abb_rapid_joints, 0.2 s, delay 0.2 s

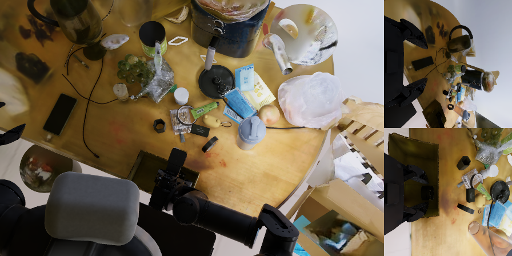R joints -48 -40 99 -123 -107 -5 -79, 285 -65 38, 34 0 -94, -1 -100 0, 61. L joints 33 8 60 -140 0 45 -77, 265 448 234, 75 -30 -59, -37 -93 0, 92. Camera 131 -184 1410, 24 9 -97, 37 -93 0
T_ROB_R: MoveAbsJ [-48.0,-40.4,98.7,-122.9,-107.5,-4.6,-79.2], vmax, fine, tool0;
T_ROB_R: g_MoveTo 61.4;
T_ROB_L: MoveAbsJ [32.7,7.9,60.3,-139.8,-0.1,45.2,-76.8], vmax, fine, tool0;
T_ROB_L: g_MoveTo 92.4;

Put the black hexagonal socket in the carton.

T_ROB_R: MoveAbsJ [-54.7,-41.5,93.2,-131.8,-117.8,-1.5,-87.3], vmax, fine, tool0;
T_ROB_R: g_MoveTo 62.1;
